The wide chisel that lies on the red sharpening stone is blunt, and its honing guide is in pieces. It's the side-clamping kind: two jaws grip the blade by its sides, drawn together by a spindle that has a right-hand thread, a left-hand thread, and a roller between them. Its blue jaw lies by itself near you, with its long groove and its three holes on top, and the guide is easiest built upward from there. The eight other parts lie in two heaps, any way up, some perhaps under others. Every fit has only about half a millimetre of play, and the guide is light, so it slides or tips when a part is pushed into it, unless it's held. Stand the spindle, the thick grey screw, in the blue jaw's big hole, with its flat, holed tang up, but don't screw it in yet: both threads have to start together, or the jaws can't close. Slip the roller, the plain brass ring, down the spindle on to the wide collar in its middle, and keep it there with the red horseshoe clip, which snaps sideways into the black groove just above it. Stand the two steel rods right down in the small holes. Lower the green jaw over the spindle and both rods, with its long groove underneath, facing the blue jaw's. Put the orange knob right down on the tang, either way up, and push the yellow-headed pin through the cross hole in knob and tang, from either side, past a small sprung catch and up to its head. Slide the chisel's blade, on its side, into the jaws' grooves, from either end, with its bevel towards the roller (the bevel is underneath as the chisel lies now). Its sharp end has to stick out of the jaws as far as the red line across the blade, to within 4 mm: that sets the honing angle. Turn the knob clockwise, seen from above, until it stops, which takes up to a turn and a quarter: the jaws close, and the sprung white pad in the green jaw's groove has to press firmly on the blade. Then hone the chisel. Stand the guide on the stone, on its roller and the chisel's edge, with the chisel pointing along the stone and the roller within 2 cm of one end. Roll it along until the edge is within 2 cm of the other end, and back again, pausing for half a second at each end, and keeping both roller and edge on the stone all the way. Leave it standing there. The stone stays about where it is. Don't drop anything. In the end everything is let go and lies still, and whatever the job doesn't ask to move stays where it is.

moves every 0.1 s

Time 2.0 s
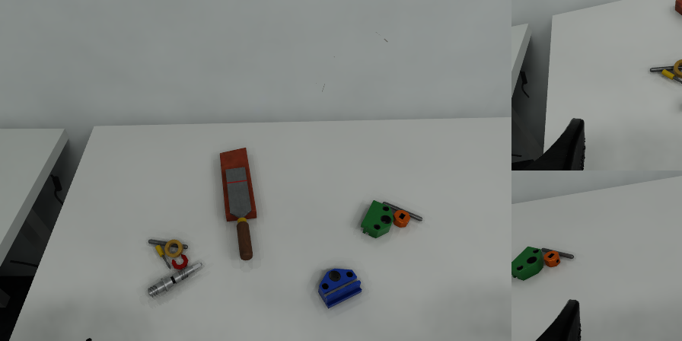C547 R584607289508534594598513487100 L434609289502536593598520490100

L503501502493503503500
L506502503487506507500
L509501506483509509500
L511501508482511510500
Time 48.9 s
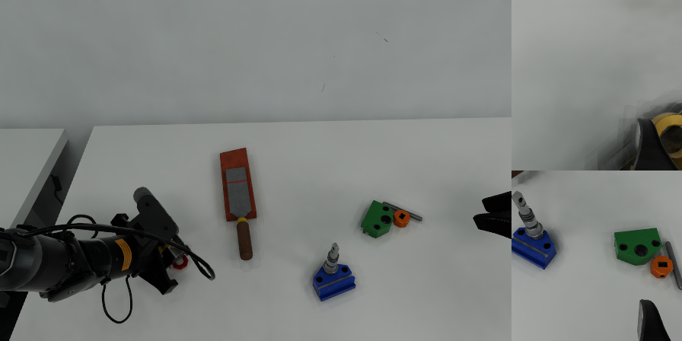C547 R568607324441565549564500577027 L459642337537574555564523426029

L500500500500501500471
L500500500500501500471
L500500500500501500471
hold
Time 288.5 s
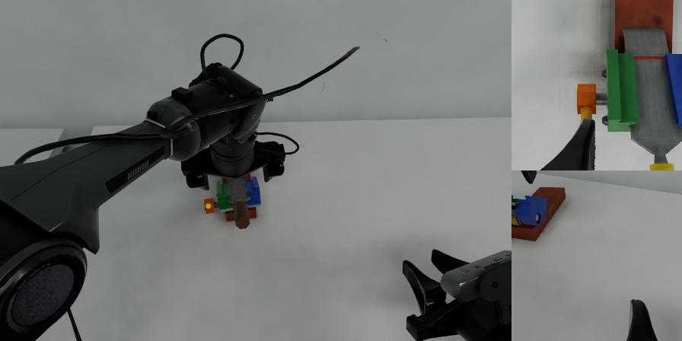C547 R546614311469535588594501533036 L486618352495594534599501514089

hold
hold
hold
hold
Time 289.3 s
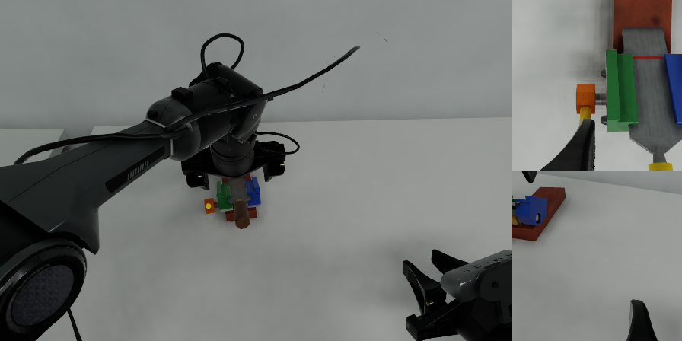C547 R546614311469535588594501533036 L486617352495594534599501514089

hold
hold
hold
hold
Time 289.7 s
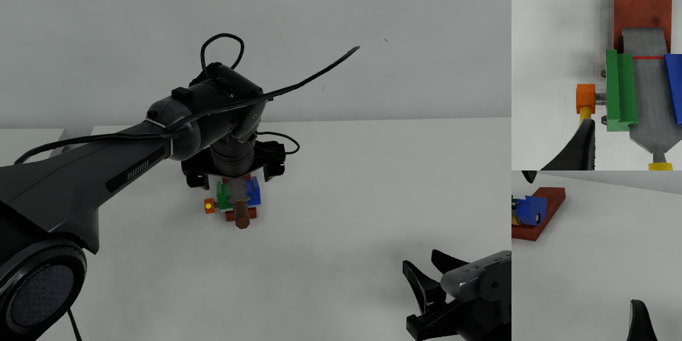C547 R546614311469535588594501533036 L486617352495594534599501514089

done
